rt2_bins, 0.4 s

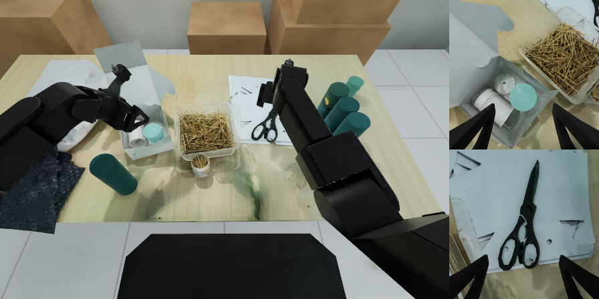R 665 -149 120, 32 -6 -95, -24 -97 -2, 82. L 584 263 181, 49 -35 -80, -58 -82 1, 66. Base. Camera 220 24 612, 50 -1 -86, 0 -100 1

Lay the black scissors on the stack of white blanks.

0 125 129 125 128 129 129 42 128 127 129 128 128 128 85 128 128 128
